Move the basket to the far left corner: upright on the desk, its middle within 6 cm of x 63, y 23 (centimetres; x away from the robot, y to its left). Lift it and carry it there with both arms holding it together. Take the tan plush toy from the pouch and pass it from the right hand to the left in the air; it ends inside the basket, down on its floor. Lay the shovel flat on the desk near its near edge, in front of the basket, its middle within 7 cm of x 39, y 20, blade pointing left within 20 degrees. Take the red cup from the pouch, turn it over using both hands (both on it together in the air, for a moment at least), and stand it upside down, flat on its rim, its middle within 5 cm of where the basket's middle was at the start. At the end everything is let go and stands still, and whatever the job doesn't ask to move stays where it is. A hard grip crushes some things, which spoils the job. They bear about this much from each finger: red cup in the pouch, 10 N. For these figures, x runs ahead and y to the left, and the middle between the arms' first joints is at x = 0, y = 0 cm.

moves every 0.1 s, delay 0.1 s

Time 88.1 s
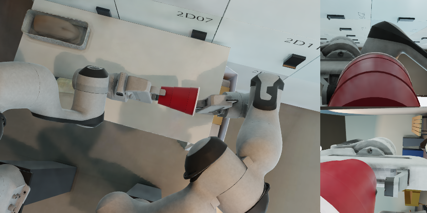C581 R523792298401484501484599503005e537708240 L504782303598496478496400502077e391690278

L502499500
hold
L500498501
L500498501
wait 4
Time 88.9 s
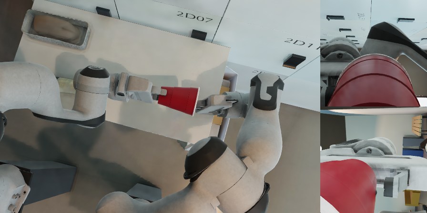C581 R523792298401484501484599503005e537708240 L505782303598496479496400501077e391690278

hold
L500498500
L499498500
L499498500
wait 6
L499498500500500500485
L499499500500500500485
L499499500500500500495
hold
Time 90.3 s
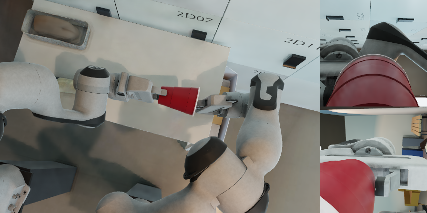C581 R523792298401484501484599503005e537707240 L505781303598496479496400501062e391690278

hold
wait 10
R501500500500500500521
R501500500500500500521
R501500500500500500512
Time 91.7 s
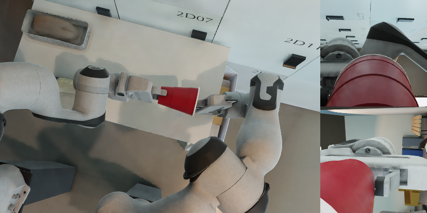C581 R523792298401484501484599502021e537707240 L505781303598496479496400501063e391690278

hold
hold
hold
hold
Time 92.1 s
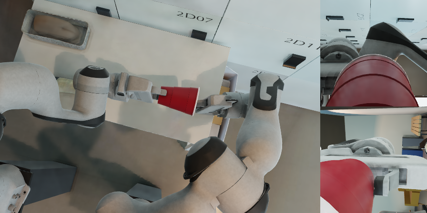C581 R523792298401484501484599502026e537707239 L505781303598496479496400501063e391690278

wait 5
R515502501
R530504501
R544502495499502495500
R553501489498504491500
R547495479497508483500 L495503499502500507500
R537487470496511476500 L490506499503500515500
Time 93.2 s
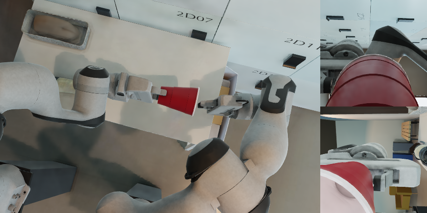C581 R534792297400492505492600501026e537706238 L505782303598496479496400501063e391689277

R524481468495511473500 L483509498506501524500
R513476468495511473500 L479508495507502529500
R503478472496509478500 L477506493509504532500
R498484475496507482500 L475506493509504534500
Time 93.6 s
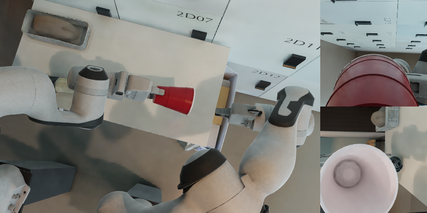C581 R545787290403517518516599497026e531695231 L501785304597518481518402498063e390686273

R496492479497505487500 L474508494509504534500
R497498483497503490500 L474509495509504533500
R498502486497502493500 L474510496509504533500
R499503489498501495500 L475511498509504533500
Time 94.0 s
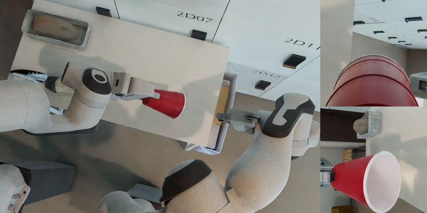C581 R545782286408531523530595493026e522685225 L493788303584551481550414490063e388680264

R499503491498501496500 L475511499510503533500
R499503491498500497500 L476511500510503532500
R499502492498500497500 L476510499510503532500
R499501492498500497500 L475509499510503532500
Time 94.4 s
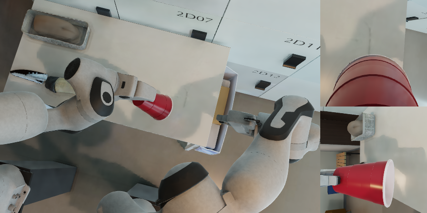C581 R546783284409534525533594492026e520684224 L486792302561578483576437483063e388678259

R498501493498500497500 L474509500511502532500
R498502493 L474508500511502531500
R498502493 L477511499510503531500
R498502494 L480513498509503530500
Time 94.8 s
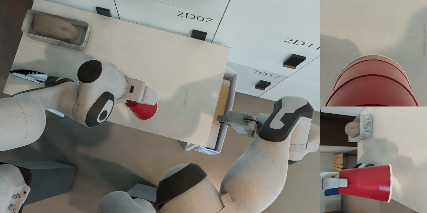C581 R546782284410536526535593491026e519683224 L478796302531595490592468478063e388677255

R498503494 L492521499508503525500
R498502495 L504527500507503520500
R499501497 L511530503505503513500
L514532506504503509500
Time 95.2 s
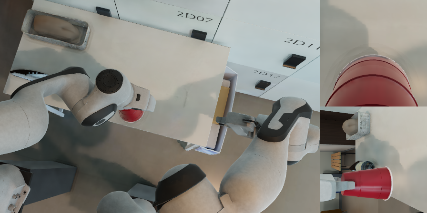C581 R545783283410537524536593490026e519683223 L473800300506600496597493476063e390678254

L513529508503503506500
L511524510503503504500
L510517510504503502500
L510513509504503502500
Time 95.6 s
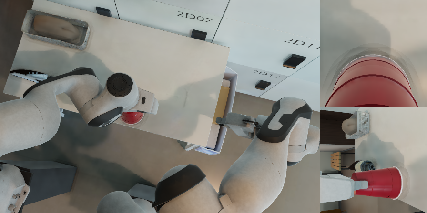C581 R545783282410537524536593490026e519682223 L474807299501600496597498476063e395681256

L510510508504503501500
L511510508504503501500
L511509507504503501500
L511509508504503500500
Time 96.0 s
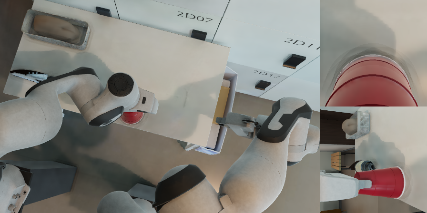C581 R545783282410537524536593490026e519682223 L474809299500600495597499476063e396682257

L511508508504503500500
L510507508504503500500
L510507507504503501500
L510507507504503501500
